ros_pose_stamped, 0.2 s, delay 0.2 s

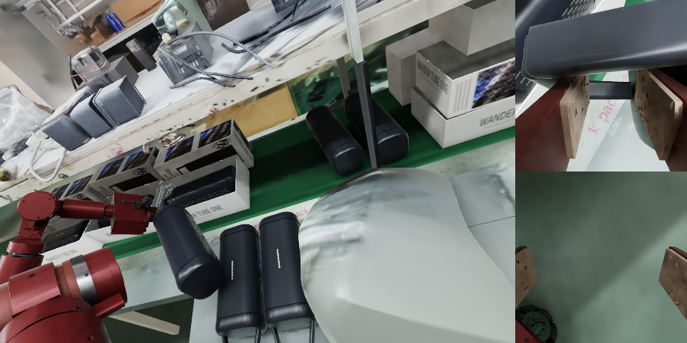R 448 -409 -231, 36 0 -93, 2 -100 0, 74. L 321 691 182, 53 -21 -82, -27 -96 8, 26. Base. Head 46 56. Camera 341 46 628, 32 68 -66, 59 -69 -42
right_pose: {position: {x: 0.4479, y: -0.4087, z: -0.2309}, orientation: {x: -0.983, y: -0.008, z: -0.184, w: 0.001}}
right_gripper: {position: 0.0739}
left_pose: {position: {x: 0.3215, y: 0.6912, z: 0.1819}, orientation: {x: 0.947, y: -0.117, z: 0.290, w: 0.077}}
left_gripper: {position: 0.0257}
base: {forward: 0.0000, left: 0.0000, turn_left: 0.000}
head: {pan: 0.803, tilt: 0.980}

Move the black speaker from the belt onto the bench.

right_pose: {position: {x: 0.4477, y: -0.4087, z: -0.2310}, orientation: {x: -0.983, y: -0.008, z: -0.184, w: 0.000}}
left_pose: {position: {x: 0.2612, y: 0.6899, z: 0.1496}, orientation: {x: 0.944, y: -0.166, z: 0.276, w: 0.077}}
left_gripper: {position: 0.0657}
base: {forward: -0.0001, left: -0.0001, turn_left: 0.000}
head: {pan: 0.802, tilt: 0.978}
